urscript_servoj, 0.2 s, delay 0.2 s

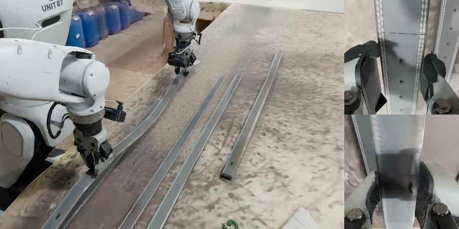R joints 18 -48 -31 -109 -13 -22 65, 356 -175 101, 0 0 -100, 100 2 0, 31. L joints -48 -70 107 -106 24 -19 10, 327 417 102, 0 1 -100, -100 -8 0, 30. Camera 759 -579 606, -36 75 -55, 90 43 0
servoj([0.3166, -0.8347, -0.5407, -1.9038, -0.2221, -0.3850, 1.1383]) # right
rq_move(190) # right
servoj([-0.8395, -1.2132, 1.8613, -1.8500, 0.4150, -0.3239, 0.1729]) # left
rq_move(192) # left

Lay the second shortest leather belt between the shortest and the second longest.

servoj([0.2572, -0.9117, -0.5383, -1.7281, -0.2489, -0.4443, 1.0835]) # right
rq_move(213) # right
servoj([-0.7016, -1.2205, 1.7868, -1.6558, 0.3781, -0.3910, 0.1850]) # left
rq_move(213) # left
